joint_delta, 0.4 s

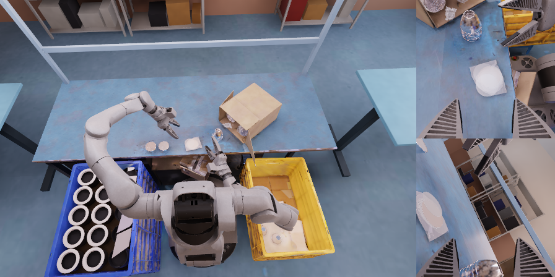R joints -82 -45 -49 -104 -32 -11 -39, 490 -73 97, 94 35 0, 16 -42 89, 93. L joints -32 42 126 -77 -52 10 -57, 552 129 149, -5 -44 -90, -100 5 3, 83. Camera -176 -38 1318, 50 -2 -87, -4 -100 0

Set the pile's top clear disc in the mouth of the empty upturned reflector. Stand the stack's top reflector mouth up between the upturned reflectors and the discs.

R494500533560638666473501 L561463481574517398483501
